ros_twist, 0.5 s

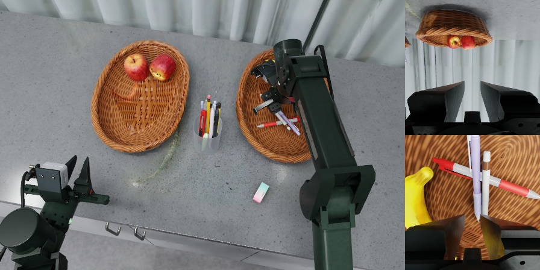R 562 -142 46, 30 -4 -95, -56 80 -21, 21. L 284 292 159, 98 0 -19, 0 100 -1, 25. Camera 93 10 775, 42 5 -90, 14 -99 1

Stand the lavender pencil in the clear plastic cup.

right_twist: {linear: {x: -0.002, y: 0.000, z: -0.033}, angular: {x: 0.00, y: 0.00, z: 0.00}}
right_gripper: {position: 0.021}
left_twist: {linear: {x: 0.000, y: 0.000, z: 0.000}, angular: {x: 0.00, y: 0.00, z: 0.00}}
left_gripper: {position: 0.025}
